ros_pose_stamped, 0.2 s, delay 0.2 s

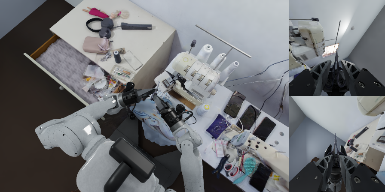R 321 97 247, 31 95 -3, 46 -18 -87, 17. L 344 120 257, 66 -60 46, -46 17 87, 26. Camera 94 -16 1044, 24 19 -95, 62 -78 0
right_pose: {position: {x: 0.3206, y: 0.0969, z: 0.2468}, orientation: {x: -0.714, y: -0.071, z: -0.279, w: 0.638}}
right_gripper: {position: 0.0168}
left_pose: {position: {x: 0.3444, y: 0.1204, z: 0.2570}, orientation: {x: 0.493, y: 0.164, z: 0.417, w: 0.746}}
left_gripper: {position: 0.0264}

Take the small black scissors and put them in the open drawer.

right_pose: {position: {x: 0.3206, y: 0.0969, z: 0.2467}, orientation: {x: -0.714, y: -0.071, z: -0.279, w: 0.638}}
right_gripper: {position: 0.0000}
left_pose: {position: {x: 0.3510, y: 0.1142, z: 0.2626}, orientation: {x: 0.493, y: 0.163, z: 0.417, w: 0.746}}
left_gripper: {position: 0.0266}
